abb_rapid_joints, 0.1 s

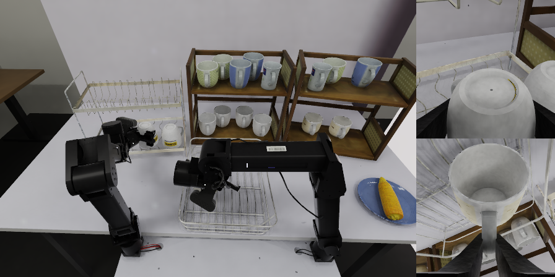R joints 84 109 102 -79 43 -68, 151 49 155, 68 -1 -74, 35 88 31, 13. L joints 17 81 36 25 35 11, 401 325 129, 91 -32 -28, -33 -94 2, 73. Camera -322 50 704, 76 2 -65, 2 -100 0
T_ROB_R: MoveAbsJ [84.1,109.0,101.5,-79.1,42.6,-68.4], vmax, fine, tool0;
T_ROB_R: g_MoveTo 13.1;
T_ROB_L: MoveAbsJ [17.1,81.3,35.6,25.4,34.6,11.1], vmax, fine, tool0;
T_ROB_L: g_MoveTo 73.0;

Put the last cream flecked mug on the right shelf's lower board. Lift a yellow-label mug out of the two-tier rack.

T_ROB_R: MoveAbsJ [82.3,107.5,106.9,-83.6,42.2,-67.2], vmax, fine, tool0;
T_ROB_R: g_MoveTo 0.0;
T_ROB_L: MoveAbsJ [19.6,73.4,34.5,18.4,38.6,6.6], vmax, fine, tool0;
T_ROB_L: g_MoveTo 32.6;
